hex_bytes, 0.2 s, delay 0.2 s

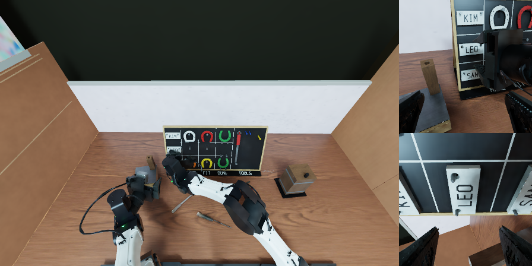R -154 692 504, -31 34 89, 1 94 -35, 61. L -226 650 359, 25 21 95, 97 -1 -25, 81. Camera 849, -1 72 70, 100 2 0

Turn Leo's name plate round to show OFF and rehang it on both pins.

7FD7F680880080080057080080080080080080020B
